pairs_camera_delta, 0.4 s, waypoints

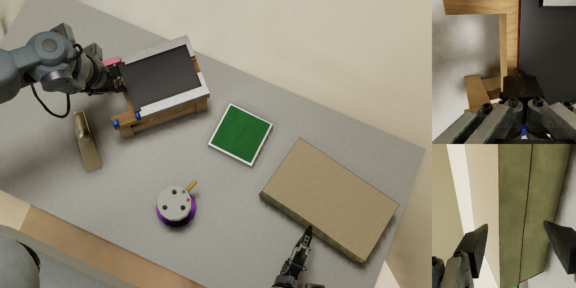R 205 210 1270, 39 -69 61, -18 59 79, 59. L -216 -129 1308, 32 11 94, 88 -40 -25, 0. Camera 1380, 0 -24 -97

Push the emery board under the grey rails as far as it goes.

R: position x=+0 y=+0 z=+0 grip=+1 | L: position x=-37 y=+15 z=-28 rotation rx=+1.9 ry=-4.3 rz=+0.6 grip=+21
